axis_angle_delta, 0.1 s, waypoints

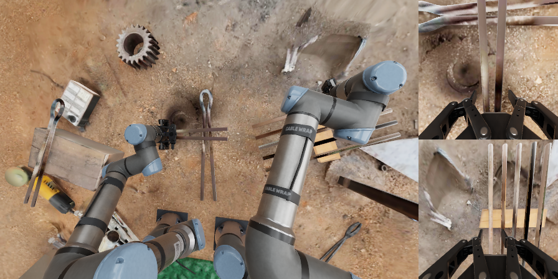R 624 -476 158, 0 0 -100, -94 -35 0, 48. L 464 192 21, 2 -4 -100, -100 -7 -1, 79. Camera 464 -166 956, -1 16 -99, 6 -98 -16

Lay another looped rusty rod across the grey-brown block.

right position: 0.0 0.0 -0.1; rotation: -0.50 0.33 -0.80 0.3; gripper: 4.8
left position: 0.0 0.1 -0.2; rotation: 0.80 -0.57 0.16 0.4; gripper: 3.8
